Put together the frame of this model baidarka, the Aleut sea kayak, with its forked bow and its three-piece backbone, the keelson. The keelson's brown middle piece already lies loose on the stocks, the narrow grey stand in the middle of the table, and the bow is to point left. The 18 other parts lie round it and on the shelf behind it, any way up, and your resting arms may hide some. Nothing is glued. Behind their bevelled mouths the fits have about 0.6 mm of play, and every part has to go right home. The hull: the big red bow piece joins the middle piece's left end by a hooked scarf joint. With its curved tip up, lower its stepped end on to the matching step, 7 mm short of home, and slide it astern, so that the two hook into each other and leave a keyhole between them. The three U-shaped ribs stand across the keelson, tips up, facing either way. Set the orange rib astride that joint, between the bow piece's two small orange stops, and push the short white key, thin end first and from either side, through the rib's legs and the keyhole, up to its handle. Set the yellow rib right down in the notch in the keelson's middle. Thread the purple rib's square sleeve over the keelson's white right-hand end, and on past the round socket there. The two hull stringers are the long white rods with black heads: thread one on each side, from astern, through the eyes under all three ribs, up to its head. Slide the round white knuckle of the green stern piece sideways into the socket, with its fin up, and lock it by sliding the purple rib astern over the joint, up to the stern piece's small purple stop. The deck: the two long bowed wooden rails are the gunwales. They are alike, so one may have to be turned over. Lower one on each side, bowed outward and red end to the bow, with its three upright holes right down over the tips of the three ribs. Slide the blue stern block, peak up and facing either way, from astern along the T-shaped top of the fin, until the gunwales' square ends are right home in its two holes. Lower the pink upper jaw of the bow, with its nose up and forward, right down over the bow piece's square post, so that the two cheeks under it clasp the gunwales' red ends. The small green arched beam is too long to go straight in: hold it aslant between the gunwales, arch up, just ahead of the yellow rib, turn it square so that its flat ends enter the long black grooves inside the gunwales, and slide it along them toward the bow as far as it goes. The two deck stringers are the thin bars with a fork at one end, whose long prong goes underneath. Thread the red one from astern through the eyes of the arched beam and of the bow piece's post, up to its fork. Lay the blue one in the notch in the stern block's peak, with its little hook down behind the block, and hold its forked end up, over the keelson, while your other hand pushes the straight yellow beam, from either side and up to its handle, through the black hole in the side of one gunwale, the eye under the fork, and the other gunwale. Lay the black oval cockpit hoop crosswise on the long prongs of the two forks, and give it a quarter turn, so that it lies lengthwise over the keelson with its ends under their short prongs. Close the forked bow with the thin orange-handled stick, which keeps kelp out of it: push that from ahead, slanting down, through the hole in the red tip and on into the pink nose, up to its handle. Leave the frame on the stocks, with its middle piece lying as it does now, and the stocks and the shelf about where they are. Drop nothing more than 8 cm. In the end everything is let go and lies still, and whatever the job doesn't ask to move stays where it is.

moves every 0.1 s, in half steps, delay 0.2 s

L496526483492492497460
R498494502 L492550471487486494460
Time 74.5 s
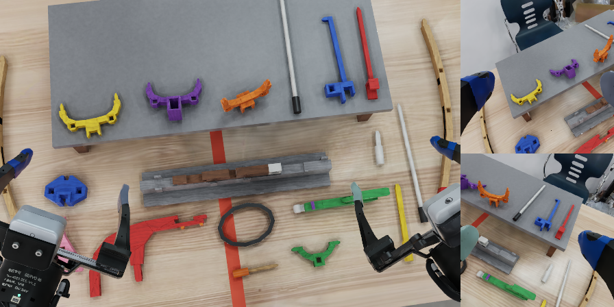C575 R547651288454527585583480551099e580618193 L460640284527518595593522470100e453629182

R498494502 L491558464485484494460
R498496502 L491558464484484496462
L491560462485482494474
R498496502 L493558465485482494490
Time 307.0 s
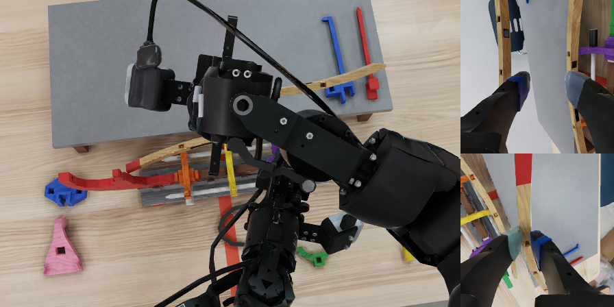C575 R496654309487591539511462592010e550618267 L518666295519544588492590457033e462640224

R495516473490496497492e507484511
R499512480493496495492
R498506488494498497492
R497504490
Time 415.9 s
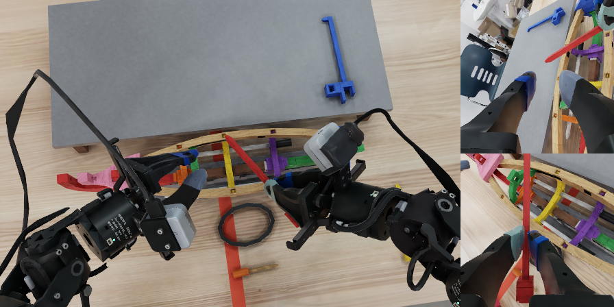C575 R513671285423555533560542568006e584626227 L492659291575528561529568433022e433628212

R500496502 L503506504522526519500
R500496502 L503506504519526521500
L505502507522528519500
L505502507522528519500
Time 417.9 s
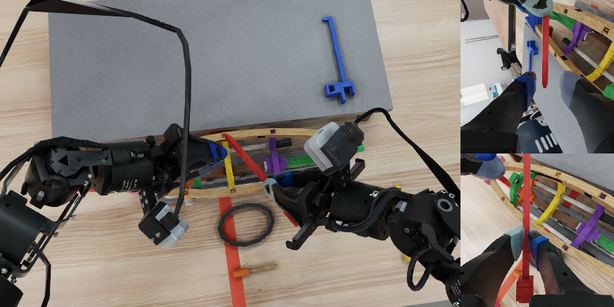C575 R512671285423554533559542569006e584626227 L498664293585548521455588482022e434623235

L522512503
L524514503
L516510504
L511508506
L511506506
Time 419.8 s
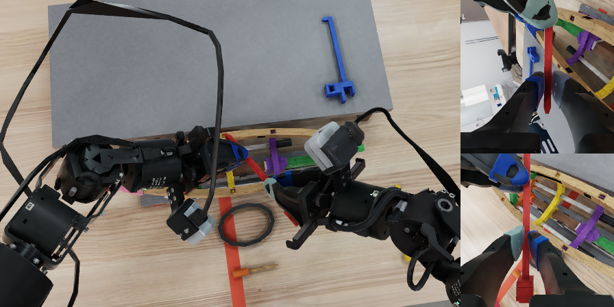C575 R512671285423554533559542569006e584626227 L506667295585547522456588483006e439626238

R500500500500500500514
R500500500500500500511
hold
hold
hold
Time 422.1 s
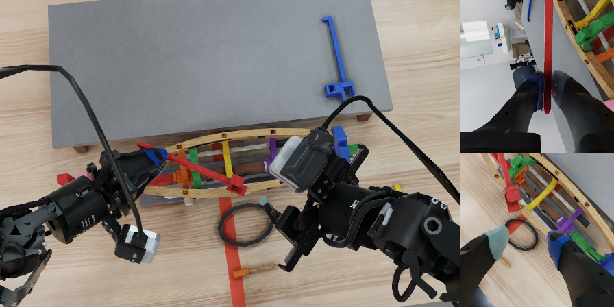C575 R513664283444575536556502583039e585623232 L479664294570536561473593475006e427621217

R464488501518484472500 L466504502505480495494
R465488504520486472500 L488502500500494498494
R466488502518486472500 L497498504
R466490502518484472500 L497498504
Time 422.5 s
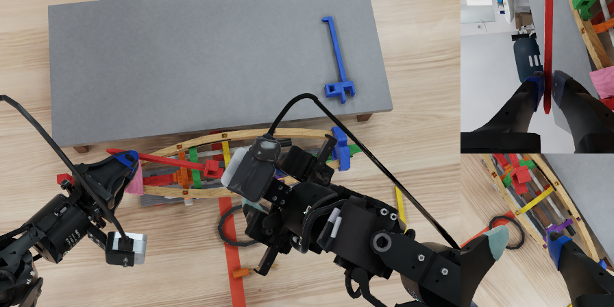C575 R508663284458581541545479587039e578627239 L471665294560531574482595474006e426620212

R469492504518484472500 L497498504
R473496503514488474500 L497498504
R479496503511492479500
R485500506508494487500
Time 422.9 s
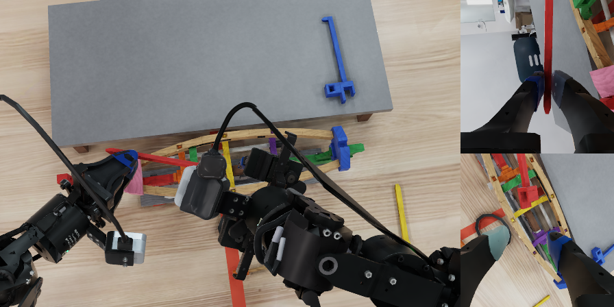C575 R502661284470583548530461587039e569630245 L471665295560531574483595474006e426620212

R489508507505496491500
R491510509505496491500
R491508507505496491500
R493506507505498493500
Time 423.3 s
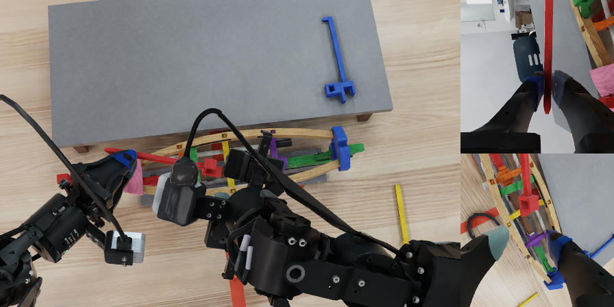C575 R499661285475583551523454586039e563631248 L470665295559531574483595474006e426620212

R495504505
R497502504
hold
hold
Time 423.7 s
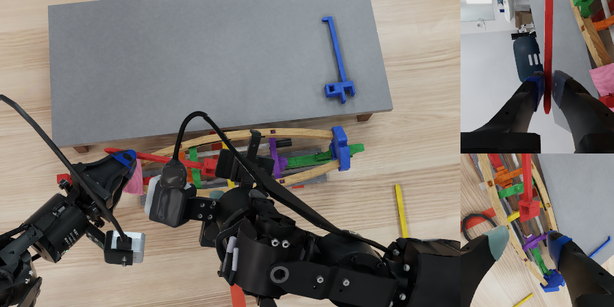C575 R498662286478582552520452585039e561631249 L470665295559531574483595474006e426620212

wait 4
R499512508500498500500
R496522514500496500500
R498524514
R498518512498498500500
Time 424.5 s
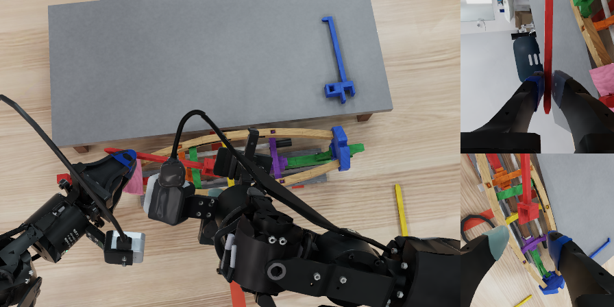C575 R498663287477582552519451585039e561631250 L470665295559531574483595474006e426620212

R499514510
R497514510
R497514510
R495512509
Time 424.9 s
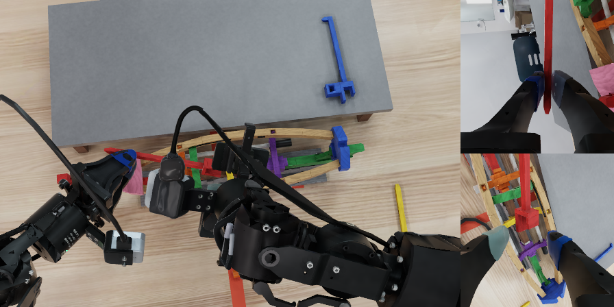C575 R497667289477583551518452586039e561631250 L470665295559531574483595474006e426620212

R495512507
R497506504502500500473
R498502502502500500473
R498500500500500500484
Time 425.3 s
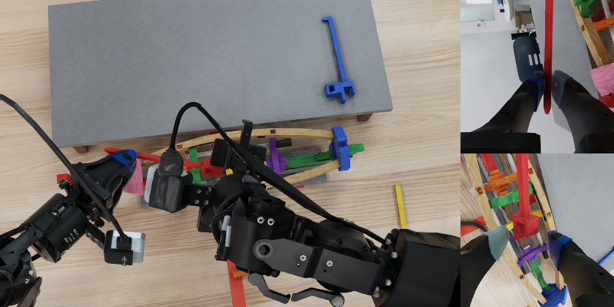C575 R497669291477583551518452586034e560631250 L470665295559531574483595474006e426620212

R498500500500500500491
R498500500500500502491
R498500500500500502491
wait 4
L500500498500500500514
L500500498500500500514
L502502498500500500511
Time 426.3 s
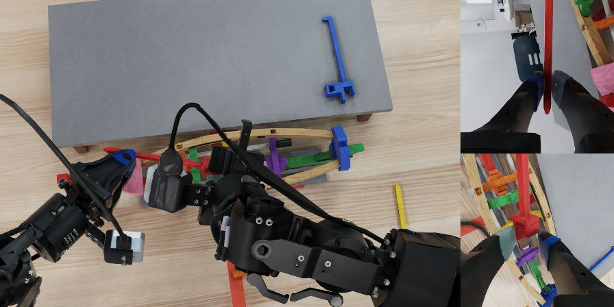C575 R497669291477582552518451585023e560631250 L470665295559531575483595474007e426620212

L500502498
hold
hold
hold
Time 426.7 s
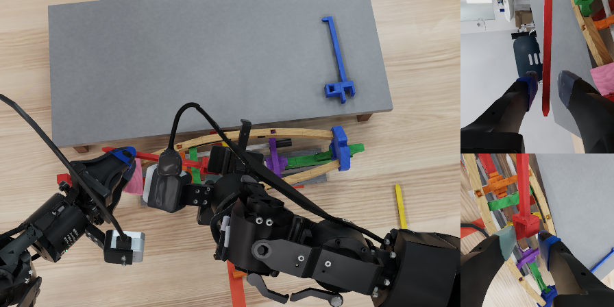C575 R496669291477582552518451585023e560631250 L470665295559531575483595474019e425619212

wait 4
L483490478
L466480455
L461486457489496491500
L470492470479492479500
R506478485 L472498482475492473481
R512456471 L468502486475492475481
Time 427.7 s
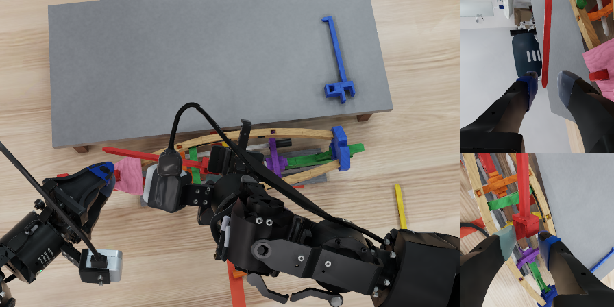C575 R496669291477582552518451585023e560631250 L464661289559531575488595470019e422614208

R531450480508496501490 L463506491477490477492
R553458497516496500490 L465508493477490477500
R548476504514498498490 L474508497484492484500
R545488514512494498490 L476506497486494486500
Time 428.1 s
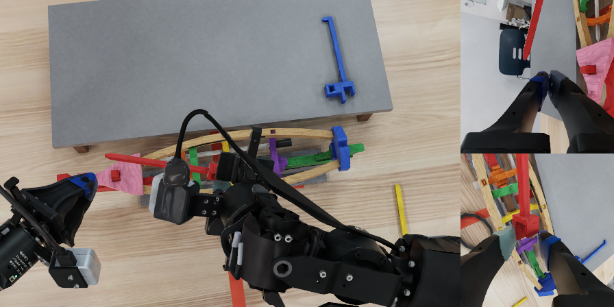C575 R501662288477581555517448584023e564630250 L459661286561530574509589456000e421611207

R553496525514492498490 L476506497482494484500
R567500531515494494490 L474506497482494484500
R563508528513490492490 L474506499484494482500
R563514530513488490490 L472506500482492482500
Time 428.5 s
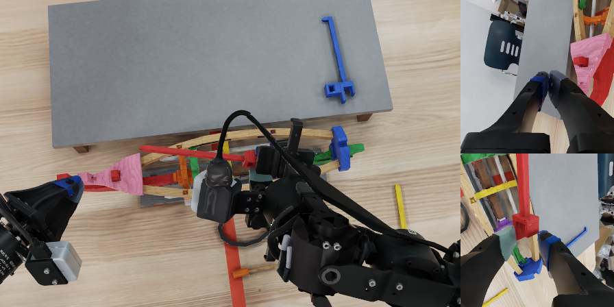C575 R512660292477575562513439579023e575625247 L455662286561531573522582447000e420610207

R563518528512490487490 L473504503484492484500
R553540523510488485490 L475502503484492482500
R542558518508484483490 L473504503483492480500
R539566509504484484490 L475504503486494482500
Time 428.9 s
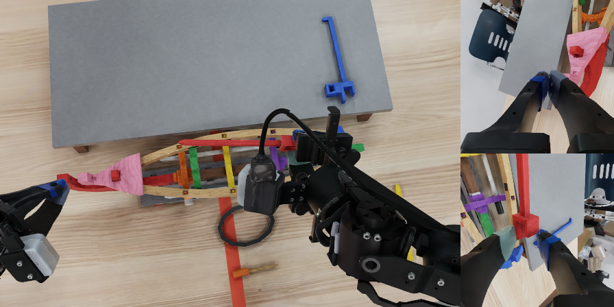C575 R522662299476570567502431572023e584619245 L450663285562532572534571439000e420611207

R524566505502488488490 L473504505483492480500
R512568504501492490490e483524490 L469506506477490473500
R501546496499496496490e485524488 L465510506477488473500
R499522492 L463510505477488473500
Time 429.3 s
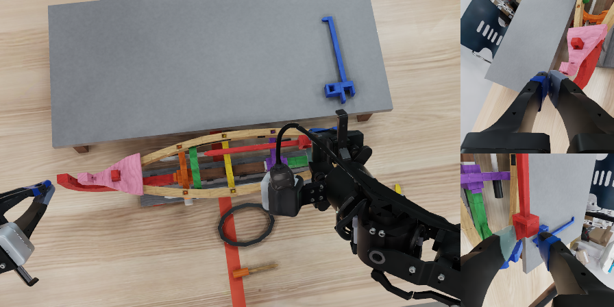C575 R528673302476569569488428568023e586618243 L445664285563532571547557433000e421612208

L467514504475490473500
L467514508476488471500
L483516510476488471500
L496518512477488473500
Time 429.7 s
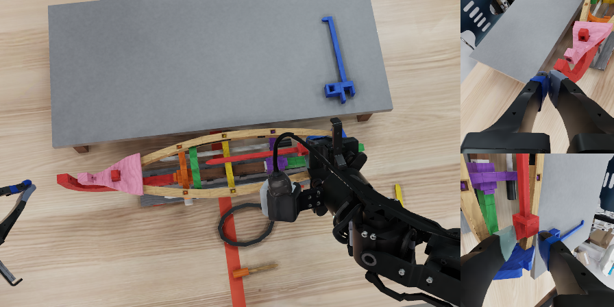C575 R528677301476570568487429569023e585620242 L438667285564531570561535429000e422615212

L515518512478490471500
L523520509475490473500
L517512506486494484500
L508512503495498493500
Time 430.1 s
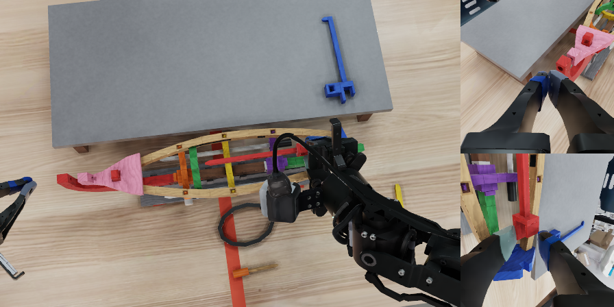C575 R528677301476570567487429569023e585620242 L438670287564530570572509431000e425618215

L502516502e503500523
L502518502499500496500e503500525
L502518500
L499514504
